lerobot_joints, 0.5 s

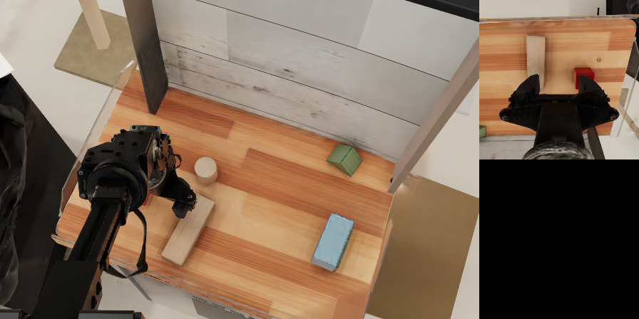R joints 19 5 37 1 46 19, 250 75 69, 3 0 -100, 3 100 0, 56. Camera 69 -92 782, 34 12 -93, 34 -94 0
{"j1.pos": 19.0, "j2.pos": 4.5, "j3.pos": 37.1, "j4.pos": 1.1, "j5.pos": 46.2, "j6.pos": 18.6, "grip.pos": 99}

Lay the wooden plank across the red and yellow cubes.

{"j1.pos": 12.5, "j2.pos": 4.5, "j3.pos": 41.9, "j4.pos": 1.0, "j5.pos": 43.2, "j6.pos": 15.2, "grip.pos": 100}
